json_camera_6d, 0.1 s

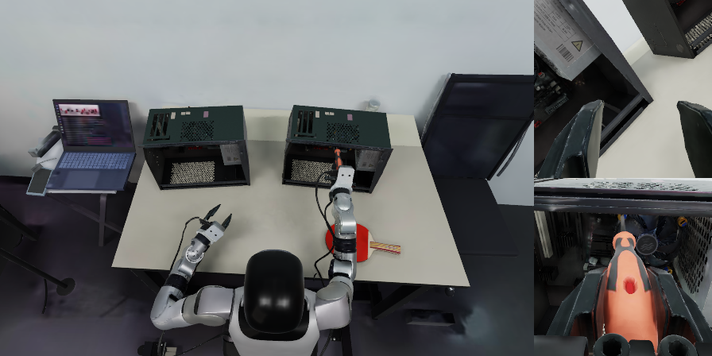R 237 -46 1025, 7 -80 59, 100 7 -3, 22. L -144 112 1043, 52 -70 49, 70 68 23, 45. Camera 1047, 1 -57 -82
{"right": {"position": [0.237, -0.046, 1.025], "rotation": [0.018, -0.595, -0.803, 0.997, 0.071, -0.030], "gripper": 0.022}, "left": {"position": [-0.144, 0.112, 1.043], "rotation": [0.497, -0.224, -0.838, 0.697, 0.678, 0.233], "gripper": 0.045}}

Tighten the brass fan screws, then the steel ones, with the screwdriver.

{"right": {"position": [0.237, -0.045, 1.025], "rotation": [0.343, -0.535, -0.772, 0.936, 0.258, 0.238], "gripper": 0.000}, "left": {"position": [-0.144, 0.112, 1.043], "rotation": [0.497, -0.222, -0.839, 0.696, 0.679, 0.232], "gripper": 0.045}}
